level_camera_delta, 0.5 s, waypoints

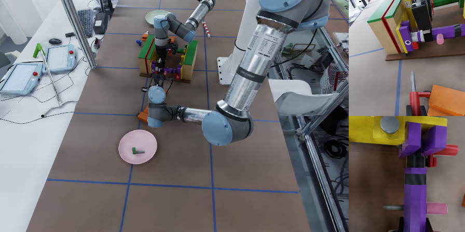R -81 962 1054, 1 98 -21, -21 -20 -96, 31. L -134 953 862, -18 68 71, 96 29 -3, 16. Camera 1026, 0 82 58, 100 0 0

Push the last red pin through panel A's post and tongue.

R500500500500500500469 L486502547501510505484
